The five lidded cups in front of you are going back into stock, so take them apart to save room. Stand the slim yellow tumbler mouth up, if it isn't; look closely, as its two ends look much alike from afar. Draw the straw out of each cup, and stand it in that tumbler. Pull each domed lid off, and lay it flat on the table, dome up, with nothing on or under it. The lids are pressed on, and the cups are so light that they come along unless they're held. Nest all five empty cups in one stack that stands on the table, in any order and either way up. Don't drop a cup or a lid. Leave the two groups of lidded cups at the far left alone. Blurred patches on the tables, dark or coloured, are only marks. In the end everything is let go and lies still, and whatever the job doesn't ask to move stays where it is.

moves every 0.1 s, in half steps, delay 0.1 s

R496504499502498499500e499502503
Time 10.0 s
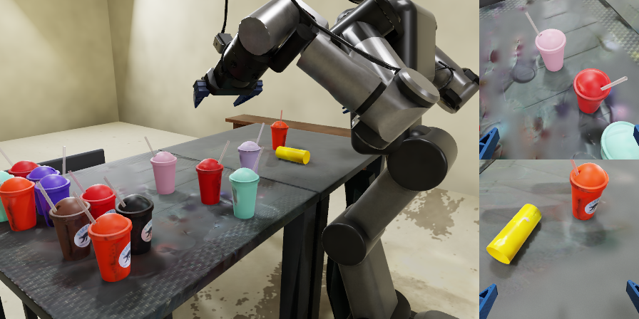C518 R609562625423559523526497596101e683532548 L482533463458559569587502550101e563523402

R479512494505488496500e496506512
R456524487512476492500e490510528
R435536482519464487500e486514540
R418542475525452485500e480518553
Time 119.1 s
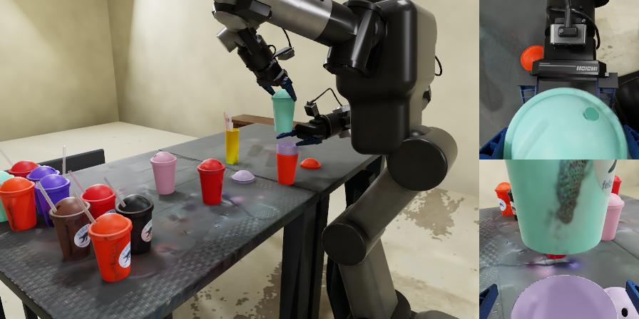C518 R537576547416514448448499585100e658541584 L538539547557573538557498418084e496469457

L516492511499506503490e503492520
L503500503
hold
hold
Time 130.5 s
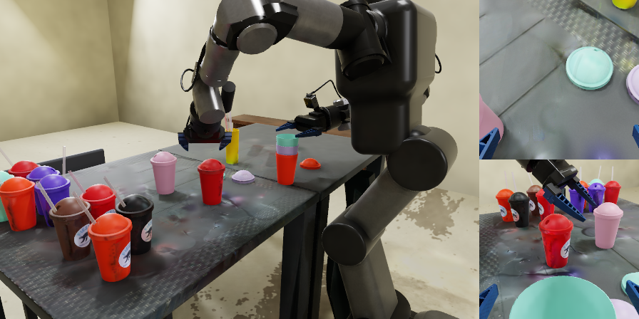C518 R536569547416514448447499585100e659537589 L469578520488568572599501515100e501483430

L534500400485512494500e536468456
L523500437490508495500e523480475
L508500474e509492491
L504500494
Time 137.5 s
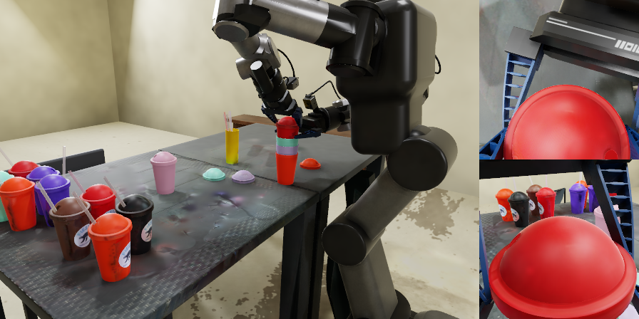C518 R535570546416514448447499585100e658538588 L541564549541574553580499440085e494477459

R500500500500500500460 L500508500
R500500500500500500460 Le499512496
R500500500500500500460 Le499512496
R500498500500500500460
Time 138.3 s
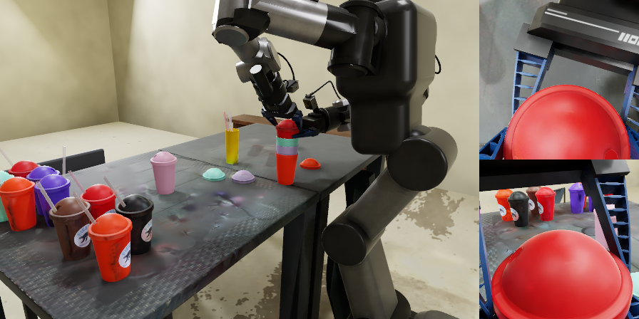C518 R535569546416514448448499585074e658538588 L541566549541574553580499440085e493478459

L498474501
R499510504 L499472504
R501510502 L500476500
R500504500500500500528 L500484500
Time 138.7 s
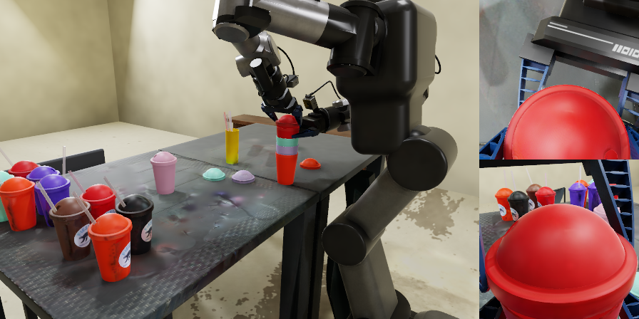C518 R535570546416514448448499585074e658538588 L541561549541574553580499440085e494477458

R500500500500500500528 L500494500
R498500501500500500523
R498500501500500500506
hold
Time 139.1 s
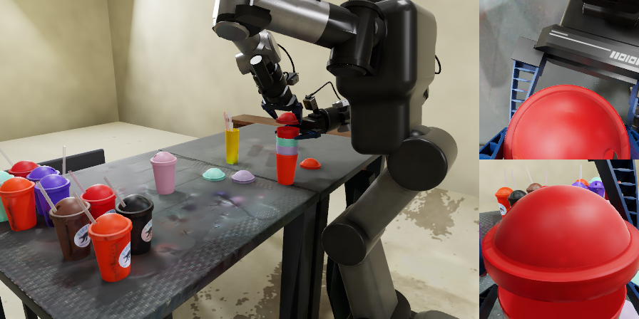C518 R535570546416514448447499585100e658538588 L541560549541574553580499440085e494476456

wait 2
R500482500 L489474485
R500464500 L477446470
R501456497 L473436469
R501460497 L473440471
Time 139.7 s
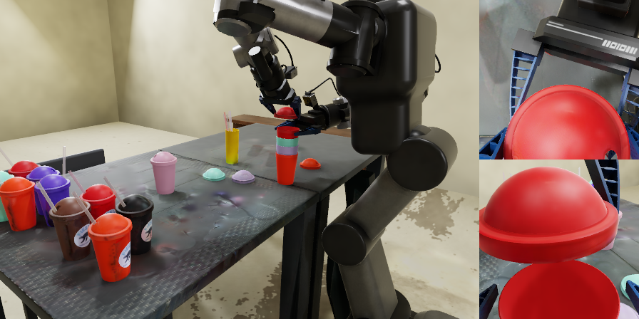C518 R535566547415514449448500585100e658536591 L538553545541575552580499439085e495474451

R501478497 L484466484
R501492497 L495488497
hold
hold
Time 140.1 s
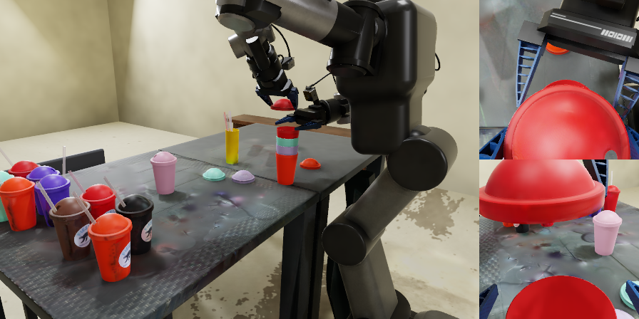C518 R535562546416514448448500585100e658533593 L535547542541574553580499440085e497472445

hold
L497500503499498496490e499502503
L488506515501490491490e498510501
L472516528507476483490e495520497
L453526537510464478490e494530494
L423544536509452476490e495538491
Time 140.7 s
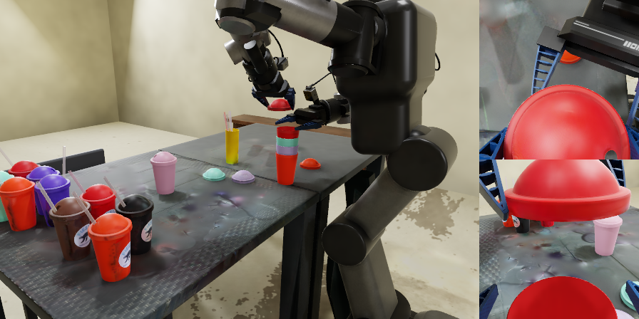C518 R535562546416514448448499585100e658533593 L531548546540569560586494449085e497474445

L396562530508442474490e494544489
L370588507503434478490e497548486
L348612479499428485490e500552481
L336632443493426492490e503552478
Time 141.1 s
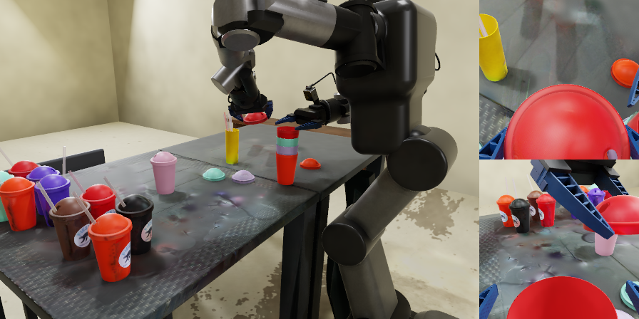C518 R535562546416514448447499585100e658533593 L508561552520560578598482489085e496483442

L335646403487426498490e505550477
L347650370480430504490e509546476
L368646344477434506490e510546473
L394628333475442506490e513540475
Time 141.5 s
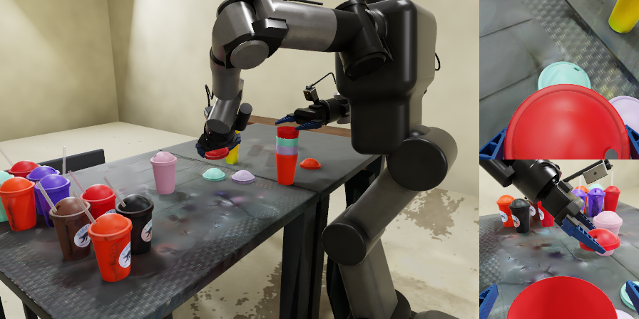C518 R535562546416514448447499585100e658533593 L474588532479566572590484541085e497492437

L423604344473456509490e512530479
L450576373479468507490e510522484
L474544422487480504490e506514492
L491520467494492502490e503506497
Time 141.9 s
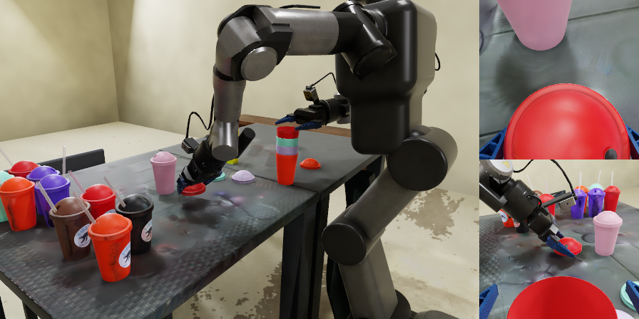C518 R535562546416514448447499585100e658533593 L459607504457574552575497567085e499497434

L500506494
hold
L502504499
L502504499
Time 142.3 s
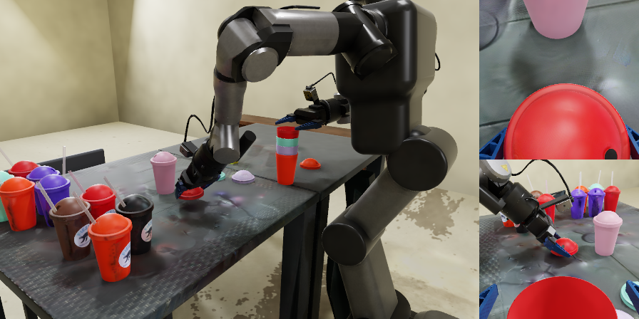C518 R535562546416514448447499585100e658533593 L458608502455574550573498568085e499498433

hold
hold
hold
L499512498
L499524498
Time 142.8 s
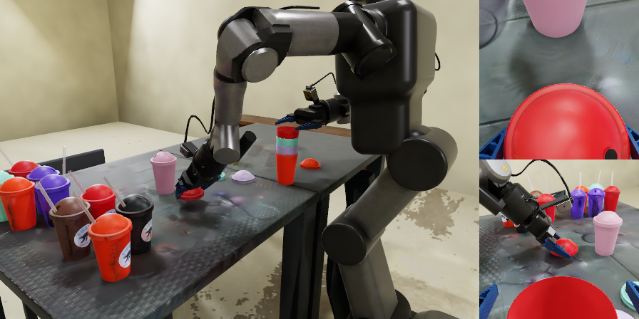C518 R535562546416514448447499585100e658533593 L458609502455574550573498568085e499499433

L503530501
L503530503
L501518502
L500504500499500498517
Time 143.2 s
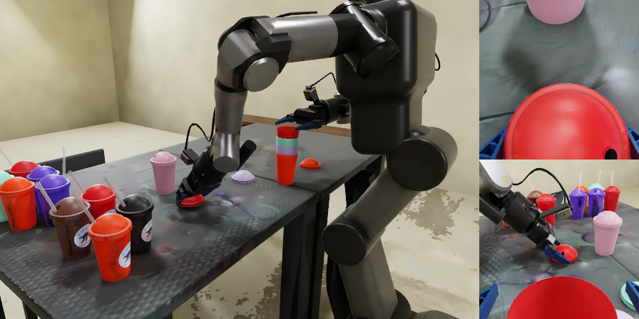C518 R535562546416514448447499585100e658533593 L458614502455574549573499568085e500503434

L501498502500500500517
L499498503500500500515
hold
hold
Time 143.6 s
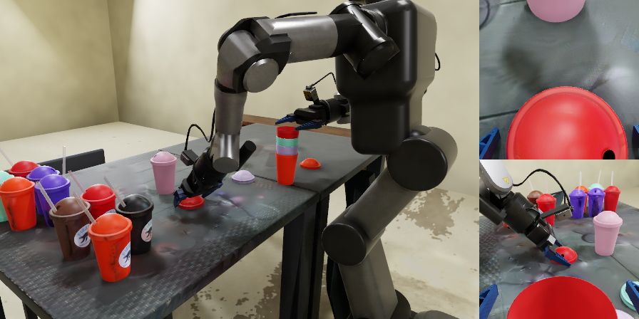C518 R535562546416514448447499585100e658533593 L458614502455575549573499568100e500503435

hold
hold
L500470500
L500440500
L496412501
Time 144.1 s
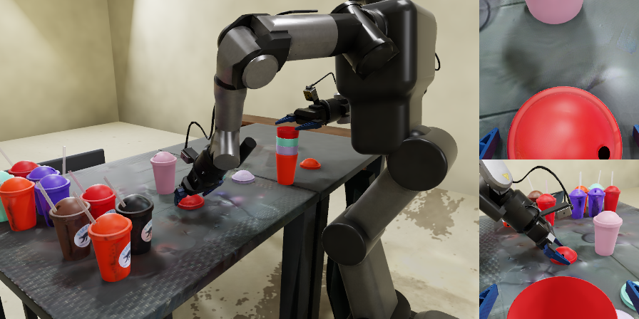C518 R535562546416514448447499585100e658533593 L459611502456575549573498568100e500500434

L498400501
L497410503
L497428503
L499462503e513480481
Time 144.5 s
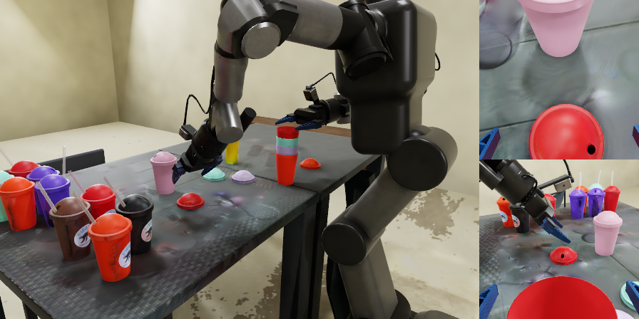C518 R535562546416514448447499585100e658533593 L458594502456575549573499568100e501486430

L499486503e506500487
L504500501
hold
hold
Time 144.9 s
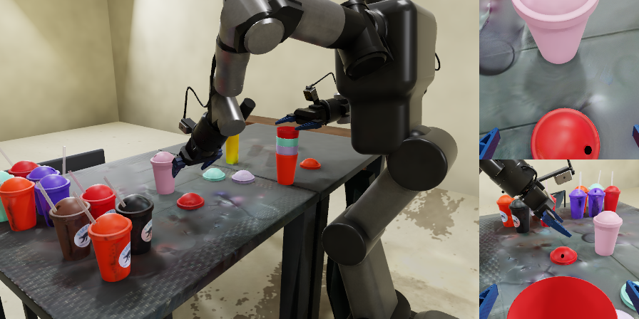C518 R535562546416514448447499585100e658533593 L458590502456575549573499568100e502484429

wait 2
L485494511503500501500e496504506
L447478545505494509500e487512523
L412458584509488514500e475522546
L404442610513486515500e471522560
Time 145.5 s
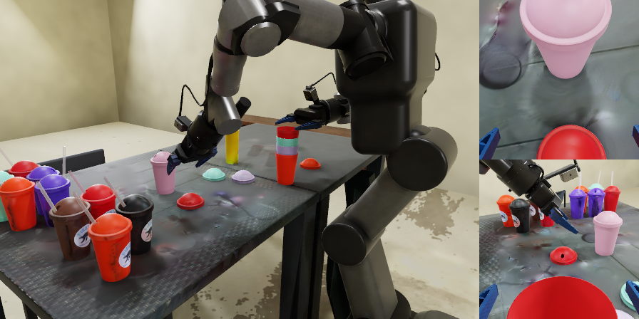C518 R535562546416514448447499585100e658533593 L451588507451572549571500571100e500486431

L414440602515488512500e475518559
L448456572511492507500e484510541
L477480531503496503500e494504519
L495496510
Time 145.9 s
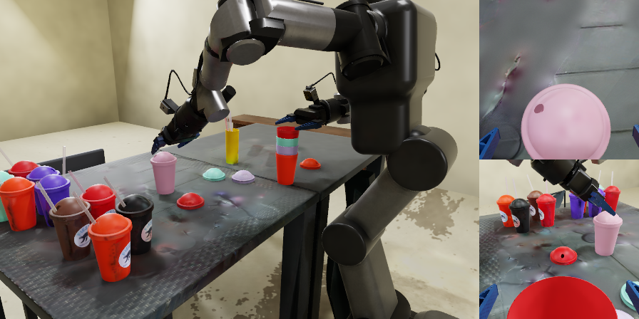C518 R535562546416514448447499585100e658533593 L437578524443565550565499576100e496489440

hold
hold
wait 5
L497512503
L494522506
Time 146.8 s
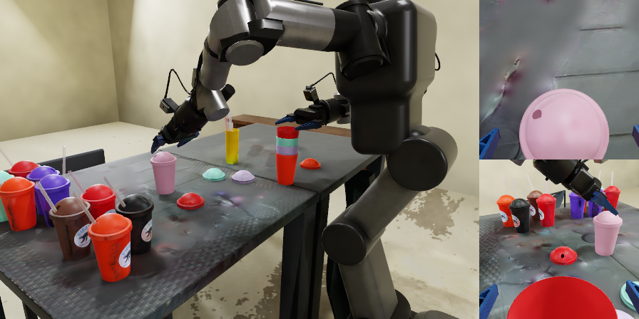C518 R535562546416514448447499585100e658533593 L436578524443565550565499576100e496489441

L494530506
L494530506
L494528506
L494528508
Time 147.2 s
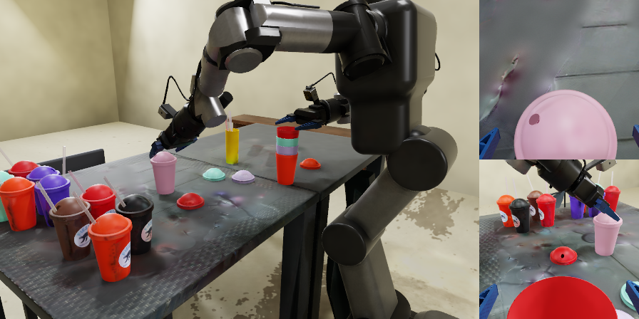C518 R535562546416514448447499585100e658533593 L435583526443565550565499576100e495493444

L492528509
L494528506
L497518503
L501508502502500499460
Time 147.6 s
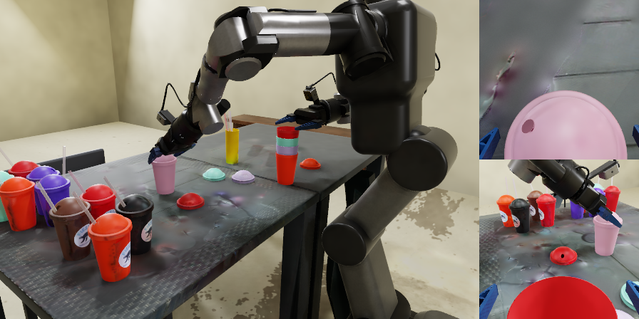C518 R535562546416514448447499585100e658533593 L433588527443565550565499576100e495497447

L501502502502500499460
L502504499500500500460
L502504499500500500460
L504504499500500500460
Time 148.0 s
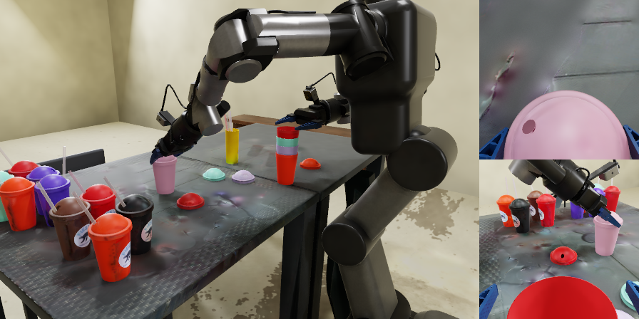C518 R535562546416514448447499585100e658533593 L433589528442564550565499576085e495498447

L504502499500500500460
L502478499
L502454499
L496438499
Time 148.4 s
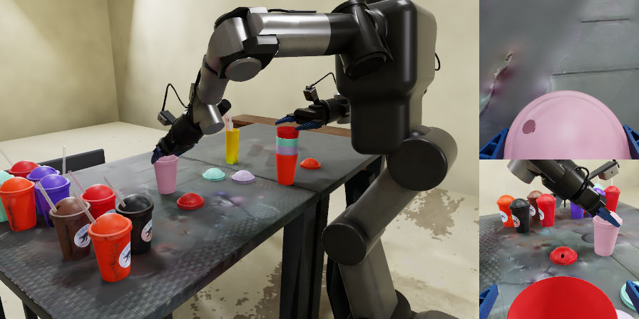C518 R535562546416514448447499585100e658533593 L434587527443565550565499576085e495497446

L494440500
L496464499
L496484499
hold
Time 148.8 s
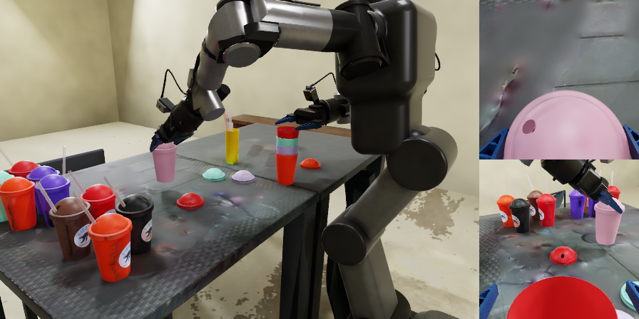C518 R535562546416514448447499585100e658533593 L433578528443565550565499576085e495490445

L497496499
L497496499
L497496499
L497496499
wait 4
L506490517502506499490e499496503
L528462558511518501490e499488504
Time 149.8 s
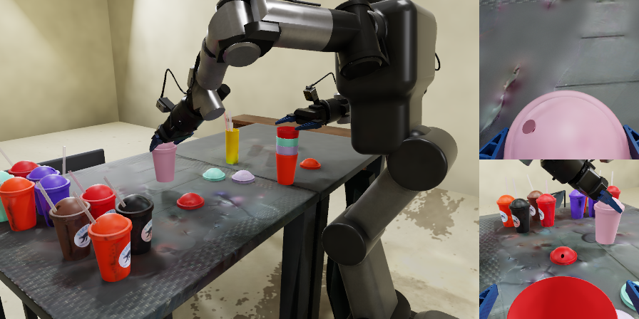C518 R535562546416514448447499585100e658533593 L433578528443564551566499576085e495489445

L563424608523534501490e500478506
L607390644530550501490e500470506
L651366656530564501490e501462508
L696352646530576501490e503456508
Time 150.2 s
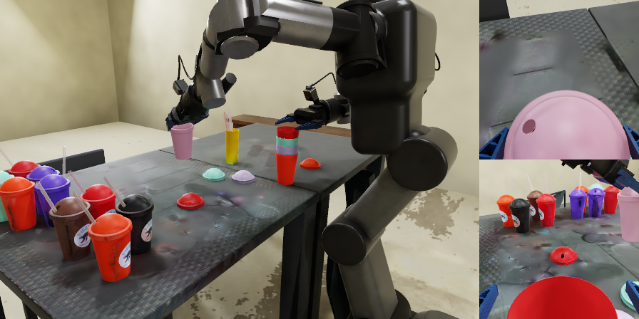C518 R535562546416514448447499585100e658533593 L450561551461554574584488553085e495485446

L731352613524584503490e506450506
L749374565513588506490e508448504
L750400516501588510490e511448503
L726436469490582516490e513452500
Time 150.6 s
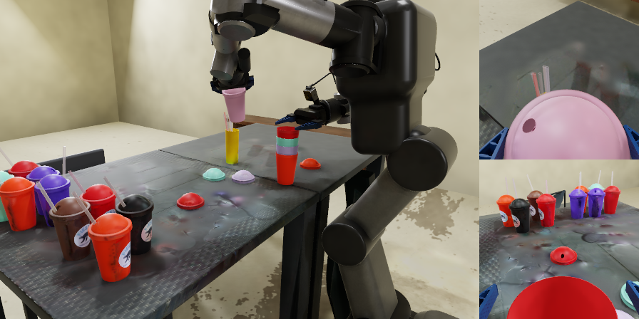C518 R535562546416514448447499585100e658533593 L499534569512543589599485494085e496475447

L690468437484572522490e513458496
L646488424483560525490e513464496
L604504425483548525490e511470496
L562508439486532521490e509478497
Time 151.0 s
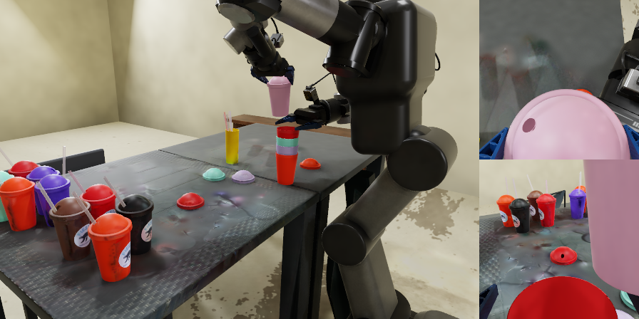C518 R535562546416514448447499585100e658533593 L535528556544557569586495449085e498467446

L532506462490518514490e506488498
L512502485496508506490e502496499
hold
hold
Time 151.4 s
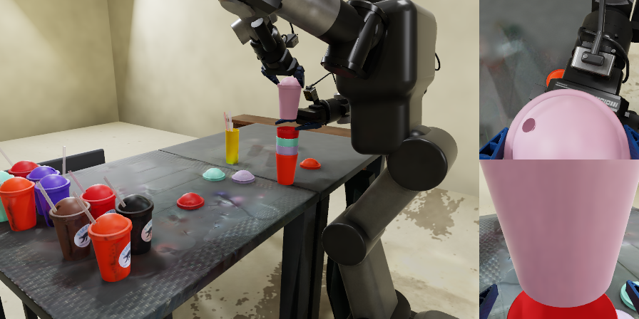C518 R535562546416514448447499585100e658533593 L541529549547564560580499440085e499465446

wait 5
L498512501
L498524501
L497532499
R502498499 L499532498
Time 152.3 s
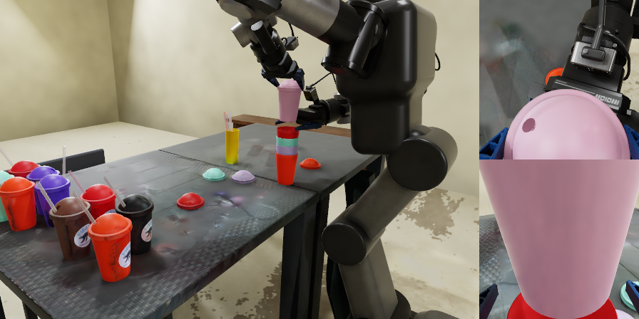C518 R535562546416514448447499585100e658533593 L541532550547565560579499439085e499466446

L501532497
R503500501 L501532497
L501526497
L501526497
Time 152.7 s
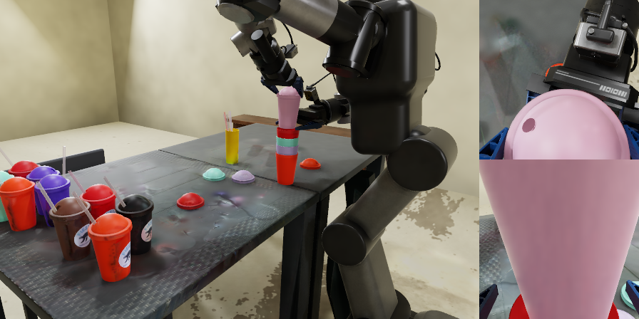C518 R535562546416514448447499585100e658533593 L541538549547565560579499439085e498468448

L502528499
L501532497
L501532497
L499532498
